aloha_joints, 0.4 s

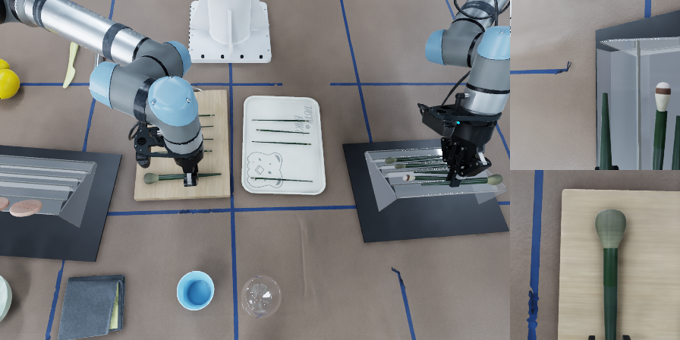R joints 36 -45 80 -86 114 151, 514 -104 48, 0 0 -100, -100 -4 0, 28. L joints -50 -93 -99 -133 -94 31, 590 499 136, 57 2 -82, -82 -4 -57, 11. Camera 847 -13 808, -40 8 -91, 6 100 6
[-0.881, -1.616, -1.734, -2.321, -1.639, 0.537, 0.13, 0.627, -0.791, 1.390, -1.499, 1.988, 2.627, 0.31]

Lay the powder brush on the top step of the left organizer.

[-0.871, -1.628, -1.695, -2.348, -1.630, 0.530, 0.00, 0.618, -0.795, 1.365, -1.469, 1.984, 2.633, 0.32]
